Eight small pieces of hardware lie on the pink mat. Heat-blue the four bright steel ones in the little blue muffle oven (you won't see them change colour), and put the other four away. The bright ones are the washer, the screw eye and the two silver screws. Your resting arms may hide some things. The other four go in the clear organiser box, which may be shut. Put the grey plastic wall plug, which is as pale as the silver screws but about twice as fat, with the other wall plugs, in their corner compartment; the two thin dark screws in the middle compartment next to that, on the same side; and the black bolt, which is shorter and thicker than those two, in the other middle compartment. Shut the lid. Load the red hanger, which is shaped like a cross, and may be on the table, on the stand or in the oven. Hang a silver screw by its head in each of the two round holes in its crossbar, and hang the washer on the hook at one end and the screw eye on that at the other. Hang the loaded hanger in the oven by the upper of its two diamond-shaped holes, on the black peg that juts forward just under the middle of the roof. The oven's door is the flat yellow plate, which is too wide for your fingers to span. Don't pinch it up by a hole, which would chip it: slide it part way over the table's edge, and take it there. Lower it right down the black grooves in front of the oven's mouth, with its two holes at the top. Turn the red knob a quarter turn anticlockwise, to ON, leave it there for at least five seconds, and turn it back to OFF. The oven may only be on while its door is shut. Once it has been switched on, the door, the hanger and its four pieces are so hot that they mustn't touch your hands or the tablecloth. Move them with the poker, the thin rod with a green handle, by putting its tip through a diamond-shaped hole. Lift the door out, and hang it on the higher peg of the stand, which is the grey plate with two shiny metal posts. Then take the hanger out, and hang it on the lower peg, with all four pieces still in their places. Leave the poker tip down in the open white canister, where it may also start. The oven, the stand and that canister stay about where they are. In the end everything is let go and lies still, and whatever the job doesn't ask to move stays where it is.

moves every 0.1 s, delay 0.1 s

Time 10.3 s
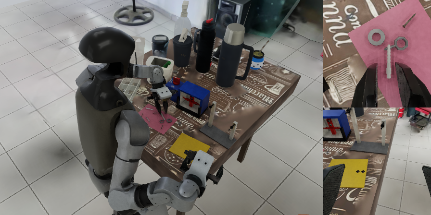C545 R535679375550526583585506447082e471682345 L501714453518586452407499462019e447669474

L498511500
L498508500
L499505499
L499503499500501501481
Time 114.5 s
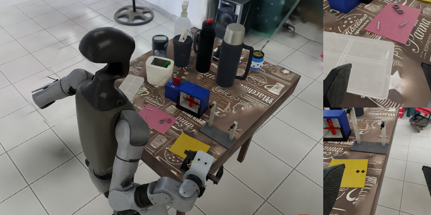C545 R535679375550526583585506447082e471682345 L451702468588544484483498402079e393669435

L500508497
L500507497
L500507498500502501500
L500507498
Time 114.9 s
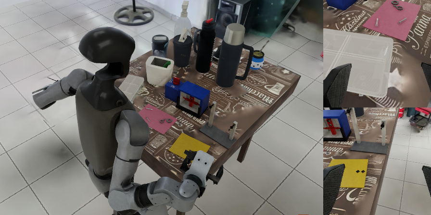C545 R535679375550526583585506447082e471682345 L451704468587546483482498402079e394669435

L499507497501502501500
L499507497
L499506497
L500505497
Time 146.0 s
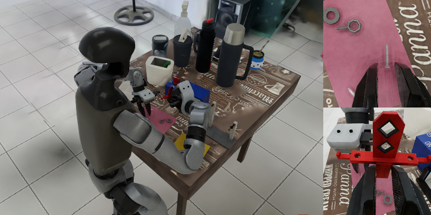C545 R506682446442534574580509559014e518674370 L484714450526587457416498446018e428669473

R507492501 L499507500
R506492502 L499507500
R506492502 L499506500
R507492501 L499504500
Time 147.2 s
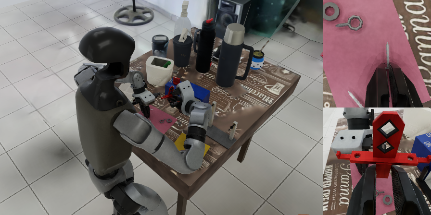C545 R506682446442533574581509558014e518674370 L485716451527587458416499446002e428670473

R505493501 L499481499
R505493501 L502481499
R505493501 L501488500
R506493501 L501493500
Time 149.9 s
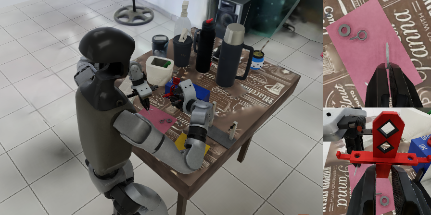C545 R507680446443532576581508558014e518673370 L485704451528588462409512460002e427664476

L502486501508511493498
L503486501509511493498
L503486502509512492498
L502488502508510493498
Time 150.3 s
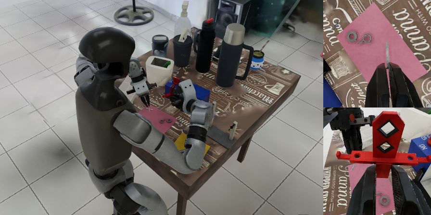C545 R507680446443532576581508558014e518673370 L485699451531589467406523475002e426661476

L502487501509511493498
L503486501510512492498
L503488501508511493498
L503488501508511493498
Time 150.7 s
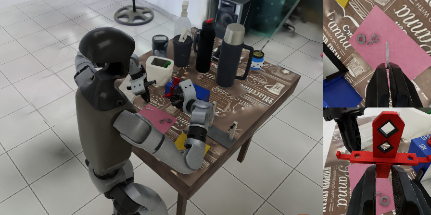C545 R507680446443532576581508558014e518673370 L486694452535589471406534491002e426658477

L504486502510512492498
L503488502509510493498
L503488501508511493498
L504487501509512492498
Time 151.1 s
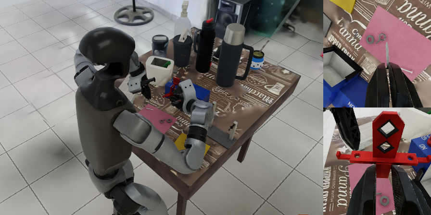C545 R507680446443532576581508558014e518673370 L487689452539589475409542508002e425656477

L504489502508510493498
L504489502509510493498e498490500
L504487502510512492498e498489500
L503491501507509494498
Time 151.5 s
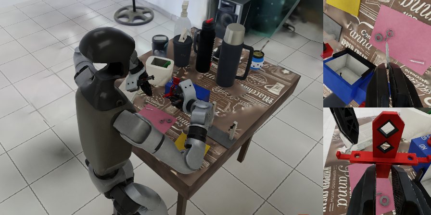C545 R507680446443532576581508558014e518673370 L488685452544587479416548525002e425653477

L503492499507510494498
L506488501509512491498
L507485501512515490498
L507485501512515489498
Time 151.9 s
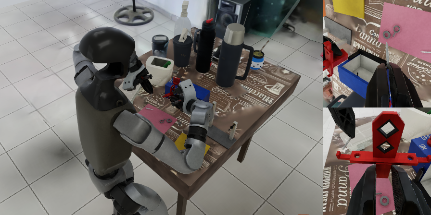C545 R507680446443532576581508558014e518673370 L489681451549585480426552543002e425651478

L507486500512515489498
L507487500512515490498
L508487500512516490498
L508488499511516490498
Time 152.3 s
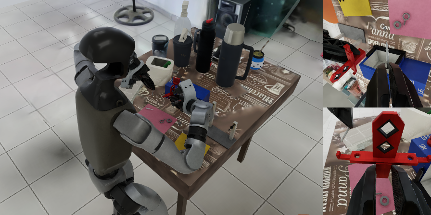C545 R507680446443532576581508558014e518673370 L491676450556581482444553564002e426650478

L508490499511515490498
L508490498511515490498
L508490498512515490498
L508490498512516490498
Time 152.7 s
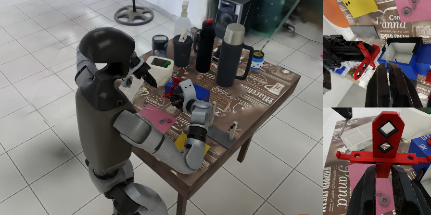C545 R507680446443532576581508558014e518673370 L494671449563576482466548581002e428651479

L509491497511516490498
L509492497511515490498
L509492497511515490498
L509492497511515490498
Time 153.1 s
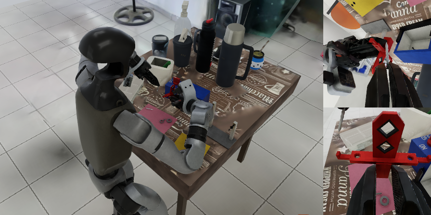C545 R507680446443532576581508558014e518673370 L496668447568570478490538592002e432651479

L509492497511515490498
L509494498511514491498
L507496500508509494499
L506496500507508494498
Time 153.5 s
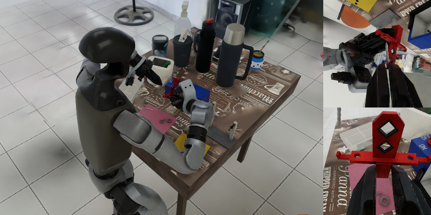C545 R507680446443532576581508558014e518673370 L499665445572564474512525596002e437653480

L506496498506509494498
L506496498505508494499
L506496499506508495499
L506496499506507495499
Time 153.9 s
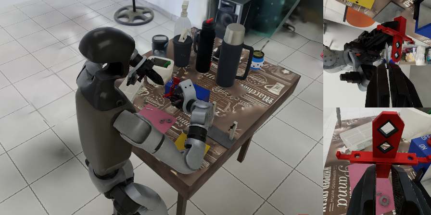C545 R507680446443532576581508558014e518673370 L500664444574561471525516596002e440654480

L506497500504505497499
L505501500502503498499
L505502500
L505503499500502499499
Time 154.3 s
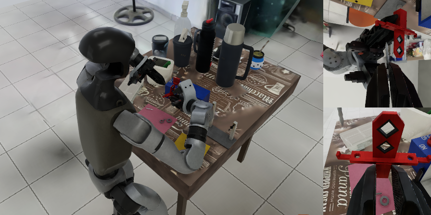C545 R507680446443532576581508558014e518673370 L502663443574559469532509594002e443655479

L505504499
L505505500
L504505500
L504506500
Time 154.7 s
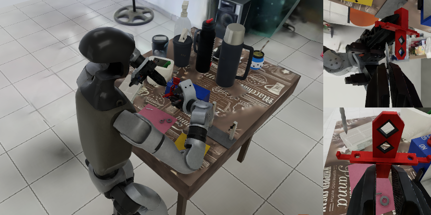C545 R507680446443532576581508558014e518673370 L503664443574559468534508594002e444656479

L504506499
L504506499e499501500
L504506499e498500500
L504505499
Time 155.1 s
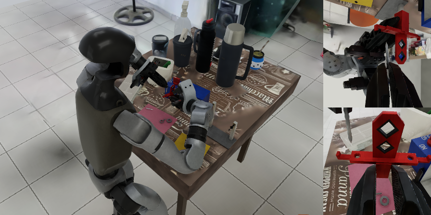C545 R507680446443532576581508558014e518673370 L504666442574559468534508594002e445658479

L503503499
L502502499
L501502500
L502501500
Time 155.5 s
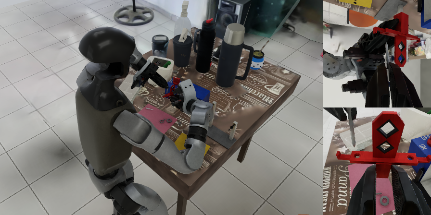C545 R507680446443532576581508558014e518673370 L504666442574559469533507594002e444657479

L502501499
hold
hold
hold
hold
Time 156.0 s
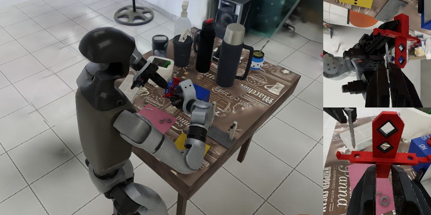C545 R507680446443532576581508558014e518673370 L504667442574559469533508594002e444658479

hold
hold
hold
hold
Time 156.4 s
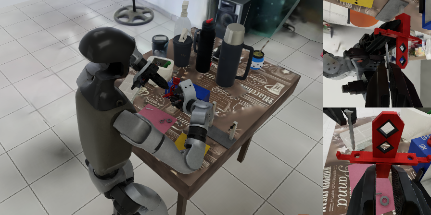C545 R507680446443532576581508558014e518673370 L505667442574559468533509594002e444658479

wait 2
L499502501501500499499
L499504501
L498505500502501499499
L498503499
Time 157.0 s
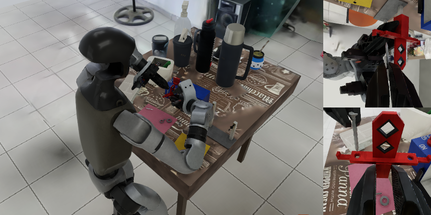C545 R507680446443532576581508558014e518673370 L505668442575559469533508594002e444659478

L499502500
hold
hold
hold
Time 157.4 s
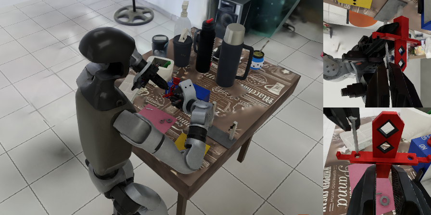C545 R507680446443532576581508558014e518673370 L505668442575559469533507594002e444659478

hold
hold
hold
hold
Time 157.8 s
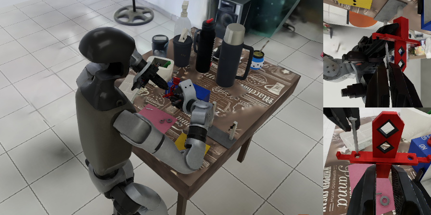C545 R507680446443532576581508558014e518673370 L505668442575559469534507594002e444659478

L499501500
L498502500
L498503500
L499503500
L499502500
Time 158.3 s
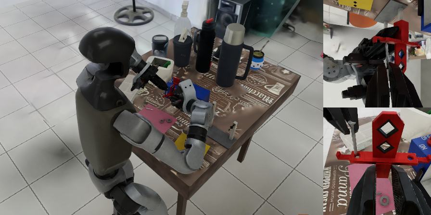C545 R507680446443532576581508558014e518673370 L504669442574559469534507594002e444660478

L499501501
L499501500
Le495494502
Le495494502
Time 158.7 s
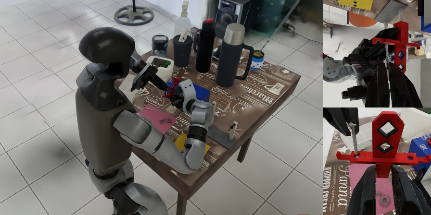C545 R507680446443532576581508558014e518673370 L504669442575558469534507594002e443660478

L500501499
L501501499
hold
L502500501
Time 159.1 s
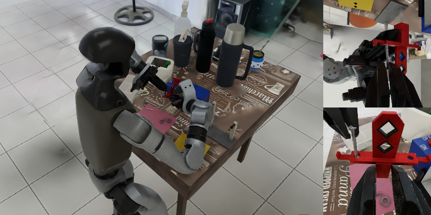C545 R507680446443532575581509558014e518673370 L504670442574559469534507594002e442659478

hold
L500500501
hold
hold
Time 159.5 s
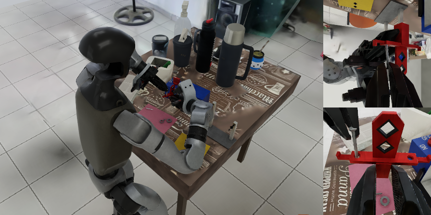C545 R507680446443532576581509558014e518673370 L504670442575559469534507594002e442659478

hold
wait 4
L500502500
L500503499
L500505499
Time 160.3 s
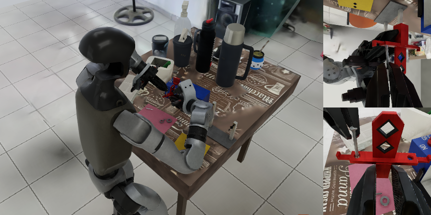C545 R507680446443532576581508558014e518673370 L504670442575559469534507594002e442660478

L499506499
L500504499500500500514
L500502500501500500509
hold
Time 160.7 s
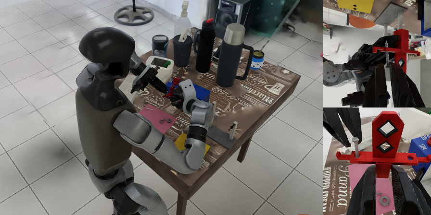C545 R507680446443532576581508558014e518673370 L504672442575559469533507594008e442661478

hold
hold
hold
hold
